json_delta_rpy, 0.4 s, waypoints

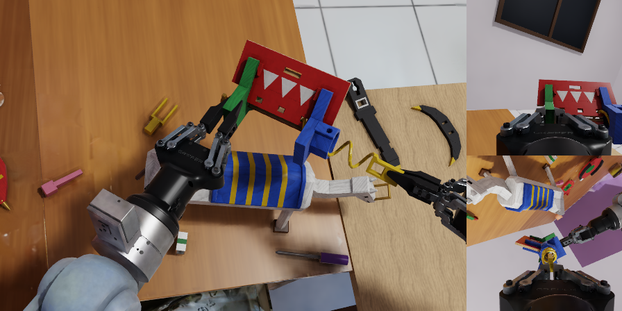R 478 -80 294, 55 80 -24, -62 58 52, 7. L 585 107 262, 81 -57 -10, -53 -80 27, 14. Camera 294 213 872, 34 -16 -93, -6 -99 14

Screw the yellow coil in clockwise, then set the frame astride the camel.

{"right": {"position": {"x": 1.2, "y": 2.7, "z": 0.5}, "rotation": {"roll": 21.0, "pitch": 32.3, "yaw": -3.7}, "grip": 0.00}, "left": {"position": {"x": -0.4, "y": -0.3, "z": 0.1}, "rotation": {"roll": 0.1, "pitch": -0.1, "yaw": 0.0}, "grip": 0.00}}
